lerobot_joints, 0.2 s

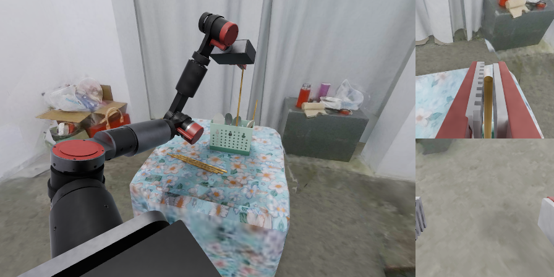R joints 112 -79 -85 -76 17 54 -9, 601 -389 -164, 72 2 -69, 0 -100 -3, 70. L joints -162 -63 104 -87 -13 97 -26, 676 622 396, 81 29 -50, 39 -91 11, 5. Torso joints 132. Base. Head 53 31. Camera 76 42 551, 51 69 -51, 81 -59 1
{"right_j1.pos": 111.8, "right_j2.pos": -78.7, "right_j3.pos": -85.3, "right_j4.pos": -76.4, "right_j5.pos": 16.6, "right_j6.pos": 53.6, "right_j7.pos": -8.5, "right_grip.pos": 100, "left_j1.pos": -162.1, "left_j2.pos": -62.9, "left_j3.pos": 103.7, "left_j4.pos": -86.7, "left_j5.pos": -12.7, "left_j6.pos": 97.3, "left_j7.pos": -26.3, "left_grip.pos": 7, "t1.pos": 132.2, "forward.pos": 0.0, "left.pos": 0.0, "turn_left.pos": 0.0, "pan.pos": 52.6, "tilt.pos": 30.7}

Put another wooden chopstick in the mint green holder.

{"right_j1.pos": 111.8, "right_j2.pos": -78.7, "right_j3.pos": -85.3, "right_j4.pos": -76.4, "right_j5.pos": 16.6, "right_j6.pos": 53.6, "right_j7.pos": -8.5, "right_grip.pos": 100, "left_j1.pos": -162.4, "left_j2.pos": -63.9, "left_j3.pos": 106.2, "left_j4.pos": -85.0, "left_j5.pos": -9.6, "left_j6.pos": 95.5, "left_j7.pos": -27.6, "left_grip.pos": 0, "t1.pos": 132.2, "forward.pos": 0.0, "left.pos": 0.0, "turn_left.pos": 0.0, "pan.pos": 52.5, "tilt.pos": 30.7}
